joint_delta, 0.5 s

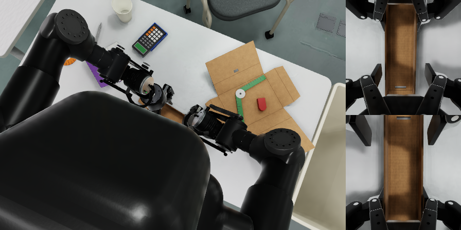R joints 55 -1 -16 70 61 -35 0, 234 -28 12, 3 28 -96, 99 -11 0, 55. L joints -74 6 28 -84 -62 30 8, 238 49 47, -4 -28 -96, -100 10 2, 71. Camera 89 -55 1047, 15 7 -99, 44 -90 0

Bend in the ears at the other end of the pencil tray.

R500500500500500500500492 L481526582519508476508499
